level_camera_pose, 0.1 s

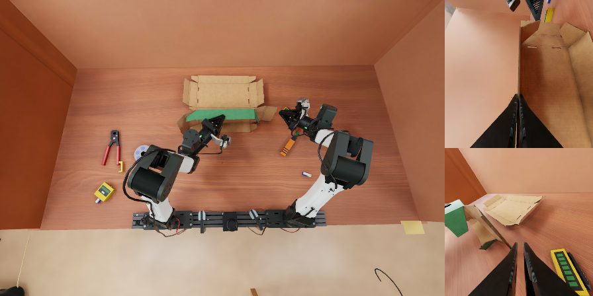R 268 803 418, -74 31 60, 68 34 65, 10. L -2 741 364, 65 6 76, 1 100 -8, 2. Camera 878, 0 95 30, 100 0 0
R567701354426531560568534565010 L499685341565506576501600492002

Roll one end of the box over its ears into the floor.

R562701357425531558566537565011 L499687341565508576503599487000
